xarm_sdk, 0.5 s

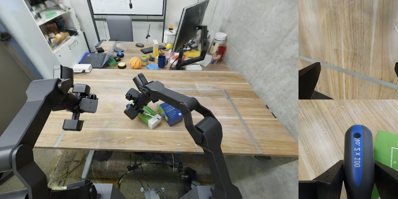R 415 119 90, 22 50 -84, 88 -47 -6, 28. L 307 319 200, 42 9 -90, -91 3 -42, 86. Camera -46 24 646, 69 1 -72, 2 -100 0
right.set_servo_cartesian([414.6, 118.8, 89.6, -176.1, -33.0, 59.7])
right.set_gripper_position(280)
left.set_servo_cartesian([307.4, 319.5, 199.9, -154.9, 5.6, -89.1])
left.set_gripper_position(849)

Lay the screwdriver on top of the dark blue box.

right.set_servo_cartesian([435.4, -17.3, 89.5, -178.3, -35.9, 41.0])
right.set_gripper_position(219)
left.set_servo_cartesian([307.5, 319.4, 199.9, -154.8, 5.6, -89.1])
left.set_gripper_position(846)
